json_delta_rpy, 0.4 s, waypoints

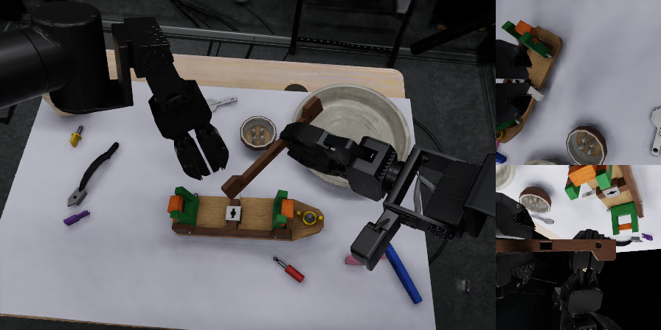R 454 -26 195, 45 82 -35, 11 34 93, 17. L 430 109 126, -27 -27 -92, 48 -87 11, 5. Camera 155 21 759, 41 3 -91, 7 -100 0

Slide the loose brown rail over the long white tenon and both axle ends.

{"right": {"position": {"x": 4.2, "y": -0.4, "z": 3.6}, "rotation": {"roll": 0.6, "pitch": -1.0, "yaw": 0.7}, "grip": 0.00}, "left": {"position": {"x": 0.5, "y": -0.3, "z": 2.4}, "rotation": {"roll": -0.1, "pitch": -0.1, "yaw": -0.1}}}
